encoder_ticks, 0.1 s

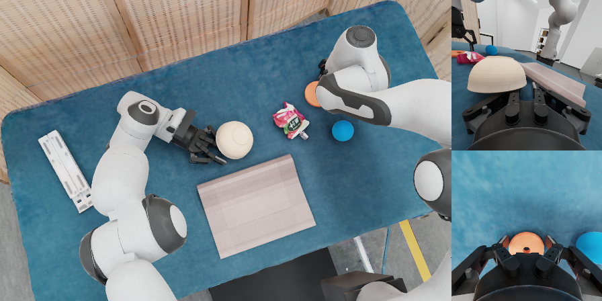R joints -22 44 18 -100 -19 141 48, 654 -306 16, 0 0 -100, -100 -7 0, 85. L joints 12 69 -16 -71 -35 80 87, 528 69 28, -64 -73 -25, -77 61 20, 24. Camera 250 125 1206, 24 -6 -97, -25 -97 0
1800,2549,2250,906,1830,3651,2594,85,2188,2831,1868,1241,1652,2963,3034,24

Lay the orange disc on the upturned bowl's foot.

1803,2556,2246,909,1827,3659,2597,85,2195,2842,1866,1269,1672,2966,3082,24
